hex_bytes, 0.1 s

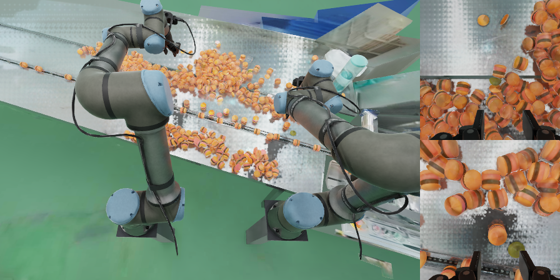R 395 908 606, 0 100 2, 99 1 -12, 44. L -188 817 918, 10 95 29, 95 0 -32, 43. Camera 999, 1 88 47, 100 -1 0

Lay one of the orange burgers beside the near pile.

8037FF8298008008007FE7F08008157FF7FA7FB803
